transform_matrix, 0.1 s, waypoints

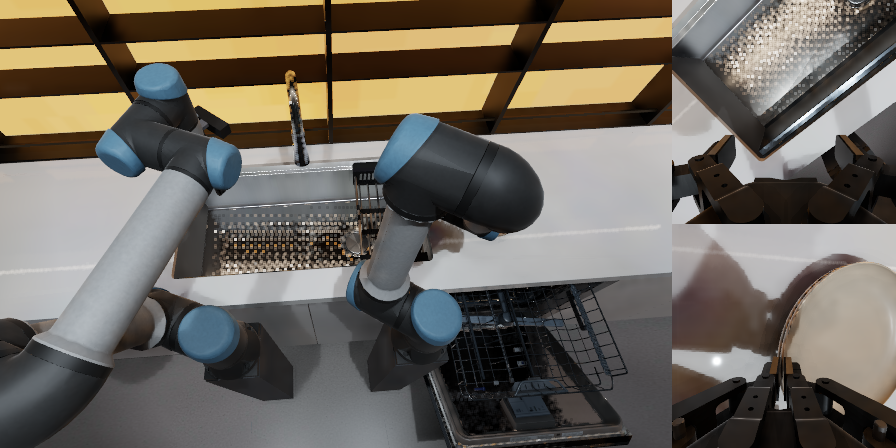R 373 -440 48, 0 -41 -91, 0 -91 41, 4. L 334 256 316, -1 3 -100, -65 -76 -1, 85. Camera -197 -16 1027, 48 -3 -87, -7 -100 0
right matrix: 1.000 -0.003 0.000 0.373 -0.002 -0.913 -0.407 -0.440 0.001 0.407 -0.913 0.048; gripper: 0.004
left matrix: 0.763 -0.647 -0.008 0.334 -0.646 -0.763 0.026 0.256 -0.023 -0.014 -1.000 0.316; gripper: 0.085

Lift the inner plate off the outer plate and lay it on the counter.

right matrix: 1.000 0.004 0.000 0.373 0.004 -0.911 -0.411 -0.440 -0.001 0.411 -0.911 0.053; gripper: 0.000
